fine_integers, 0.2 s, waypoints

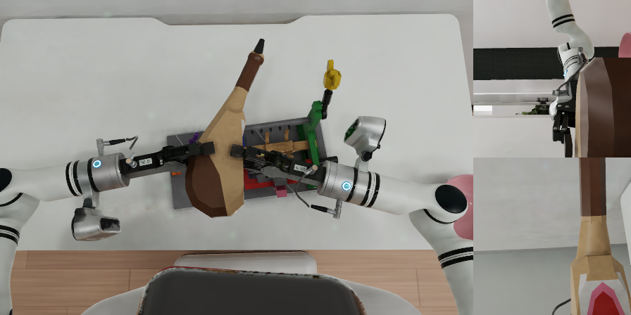R 276 5 278, 26 96 0, -1 1 -100, 57. L 282 61 277, 18 -98 0, 0 0 -100, 50. Camera 145 3 861, 22 1 -98, -2 -100 -2
27550,505,27787,-15547,2154,-2047,5742,28247,6101,27715,-1918,21253,-21259,5004

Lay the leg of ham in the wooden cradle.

27721,807,27793,-15583,2107,-2081,5879,28248,6107,27711,-1913,21253,-21277,666
